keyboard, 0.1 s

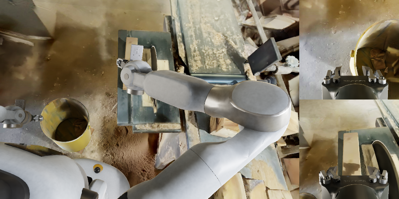R 18 750 512, -4 74 68, 100 6 -1, 81. L -524 1235 372, -2 96 26, 100 0 5, 54. Camera 884, 12 91 40, 99 -13 0

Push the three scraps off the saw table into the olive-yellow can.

R> r11 s5 L> d1 r13 s1 z2
